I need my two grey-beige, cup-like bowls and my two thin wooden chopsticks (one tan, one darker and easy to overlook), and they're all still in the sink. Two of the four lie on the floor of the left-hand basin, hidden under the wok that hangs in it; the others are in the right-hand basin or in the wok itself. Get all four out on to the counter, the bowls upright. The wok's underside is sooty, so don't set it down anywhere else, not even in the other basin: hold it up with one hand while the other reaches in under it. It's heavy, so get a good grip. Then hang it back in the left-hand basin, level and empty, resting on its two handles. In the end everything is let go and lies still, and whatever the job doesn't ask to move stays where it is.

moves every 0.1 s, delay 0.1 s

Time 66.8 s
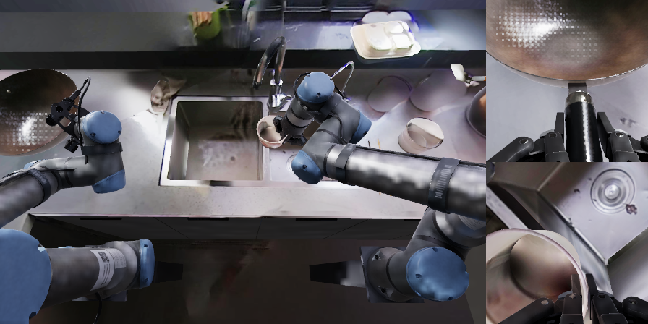C566 R541692359490599509571514431007 L366674353431565532542500591033

R641458480500521500493
R636468465500522500493
R627479452500521500493
R614489443500520500493
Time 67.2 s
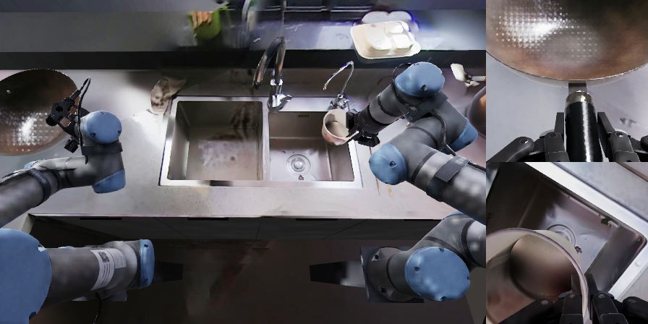C566 R591678350493599512550514414007 L366674353431565532542500591033

R598497439500519500493
R580504439500517500493
R563508443500515500493
R548510451500512500493
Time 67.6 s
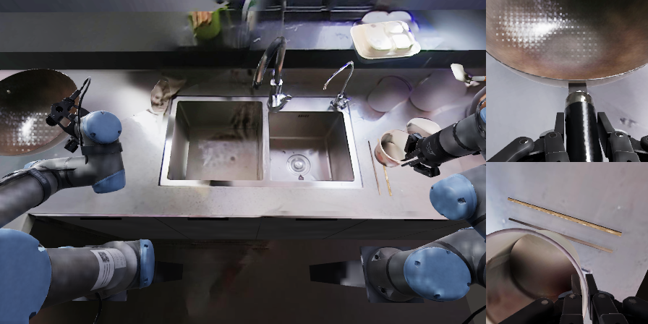C566 R625677327496599513528514405007 L366674353431565532542500591033

R533509463500510500493
R519507477500506500493
R507503490
R502501497
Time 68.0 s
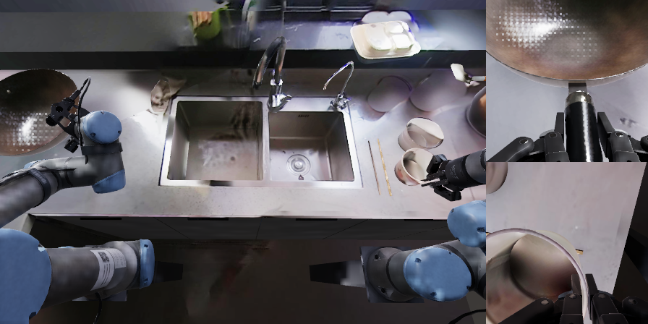C566 R636680315497599514518514403007 L366674353431565532542500591033

hold
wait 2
R503503502500501500493
R511510508500505500493
R522520515500510500493
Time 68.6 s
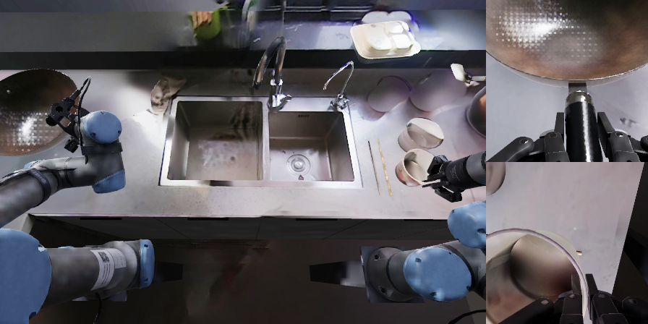C566 R637680315498599514516514402007 L366674353431565532542500591033

R534531518499514500493
R542538516499516500493
R548542510499517500493
R546541503500516500493
